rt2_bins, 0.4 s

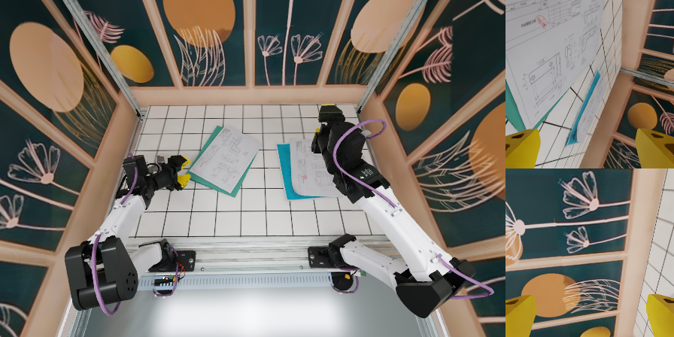R 339 -217 353, 98 -1 -20, -20 -2 -98, 73. L 301 235 143, 63 -65 -43, 41 -19 89, 65. Camera -106 -2 845, 50 -1 -87, -2 -100 0

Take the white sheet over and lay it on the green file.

1 128 128 128 128 128 128 51 128 128 128 128 128 128 75
